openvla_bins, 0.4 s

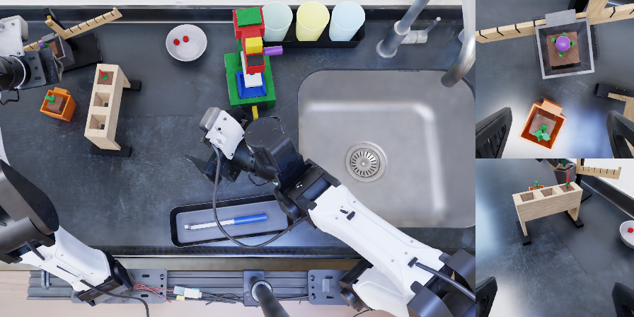R -65 -40 746, -77 -31 56, 49 -84 21, 94. L -409 -183 816, 4 -24 97, 98 -17 -8, 79. Camera 885, 0 -24 -97

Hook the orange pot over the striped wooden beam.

128 128 128 128 128 128 254 116 154 131 130 118 176 213
